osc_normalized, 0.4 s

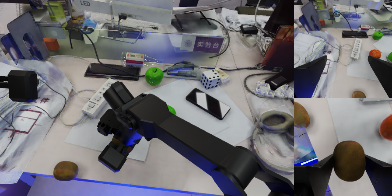R 327 62 80, 16 34 -93, 92 -40 1, 50. L 358 302 289, 78 -1 -63, -1 -100 1, 86. Camera 67 -37 600, 65 6 -75, 10 -100 0

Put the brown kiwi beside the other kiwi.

[-0.194, 0.426, -0.007, -0.007, -0.008, 0.386, 0.80, 0.000, 0.000, 0.000, 0.000, 0.000, 0.000, -1.00]
